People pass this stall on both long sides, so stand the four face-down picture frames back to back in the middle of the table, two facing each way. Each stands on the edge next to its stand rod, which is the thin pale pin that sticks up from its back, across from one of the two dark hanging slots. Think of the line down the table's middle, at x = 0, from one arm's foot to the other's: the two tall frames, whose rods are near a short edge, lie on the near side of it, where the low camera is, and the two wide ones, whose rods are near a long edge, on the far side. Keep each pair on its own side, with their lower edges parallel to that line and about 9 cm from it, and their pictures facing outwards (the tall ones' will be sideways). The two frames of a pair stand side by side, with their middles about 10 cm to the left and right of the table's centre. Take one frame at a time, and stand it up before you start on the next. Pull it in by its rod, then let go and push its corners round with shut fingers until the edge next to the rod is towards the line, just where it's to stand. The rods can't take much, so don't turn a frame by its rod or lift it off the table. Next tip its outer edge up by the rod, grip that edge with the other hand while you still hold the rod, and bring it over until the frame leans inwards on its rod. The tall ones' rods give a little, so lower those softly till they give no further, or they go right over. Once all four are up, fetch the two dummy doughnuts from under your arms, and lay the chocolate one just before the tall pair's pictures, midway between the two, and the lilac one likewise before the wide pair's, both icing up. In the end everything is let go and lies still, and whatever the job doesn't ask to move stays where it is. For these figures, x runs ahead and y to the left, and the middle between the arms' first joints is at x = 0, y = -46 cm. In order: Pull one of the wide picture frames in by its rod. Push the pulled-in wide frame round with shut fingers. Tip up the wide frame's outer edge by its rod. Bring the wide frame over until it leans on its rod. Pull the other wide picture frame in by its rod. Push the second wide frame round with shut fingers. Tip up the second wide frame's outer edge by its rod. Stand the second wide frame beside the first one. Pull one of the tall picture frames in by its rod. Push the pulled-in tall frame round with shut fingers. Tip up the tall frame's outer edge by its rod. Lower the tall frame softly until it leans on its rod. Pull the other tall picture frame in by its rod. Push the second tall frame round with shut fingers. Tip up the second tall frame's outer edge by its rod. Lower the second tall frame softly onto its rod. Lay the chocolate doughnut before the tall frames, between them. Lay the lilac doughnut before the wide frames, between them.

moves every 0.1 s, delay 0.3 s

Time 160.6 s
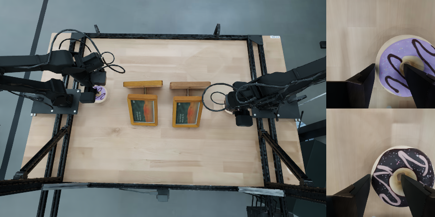C573 R579711315487599497499502600039 L424711344515599501497501400036

hold
R496499495 L503499504
R493499490 L507499509
R492500488 L509499511
R492500488499500500490 L509499511
R492500488 L509499511
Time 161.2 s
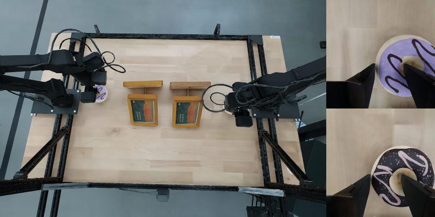C573 R577711313486599497499503600039 L425711346514599501498501400036

R491499488 L509499510
R492499489 L509499510
R492499489 L510499510
R492499488 L510499510
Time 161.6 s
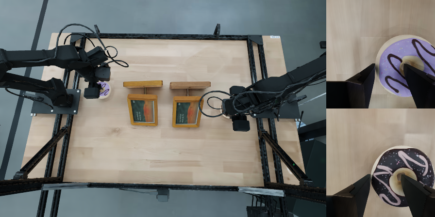C573 R574711308487599497499503600039 L429711350515599501498501400036

R492500488 L509499511
R492500489 L509499511
R491499488 L509499511
R492499488 L509499510
